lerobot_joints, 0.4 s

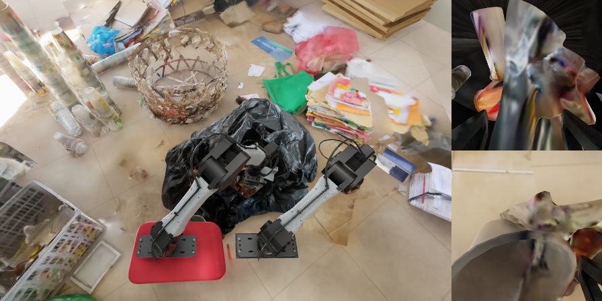R joints -51 158 105 -9 -4 5, 368 -611 92, 35 -32 -88, -81 -58 -11, 97. L joints -47 148 97 -37 -7 53, 321 -149 113, 12 6 -99, -98 18 -11, 69. Camera -110 -32 1089, 51 0 -86, -1 -100 0
{"right_j1.pos": -51.4, "right_j2.pos": 158.2, "right_j3.pos": 105.3, "right_j4.pos": -9.0, "right_j5.pos": -4.4, "right_j6.pos": 5.4, "right_grip.pos": 99, "left_j1.pos": -47.3, "left_j2.pos": 147.5, "left_j3.pos": 96.7, "left_j4.pos": -37.3, "left_j5.pos": -7.5, "left_j6.pos": 52.7, "left_grip.pos": 70}

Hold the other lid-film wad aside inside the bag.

{"right_j1.pos": -51.2, "right_j2.pos": 157.8, "right_j3.pos": 104.8, "right_j4.pos": -8.8, "right_j5.pos": -4.5, "right_j6.pos": 5.4, "right_grip.pos": 100, "left_j1.pos": -46.5, "left_j2.pos": 150.7, "left_j3.pos": 98.0, "left_j4.pos": -35.2, "left_j5.pos": -6.8, "left_j6.pos": 51.8, "left_grip.pos": 69}
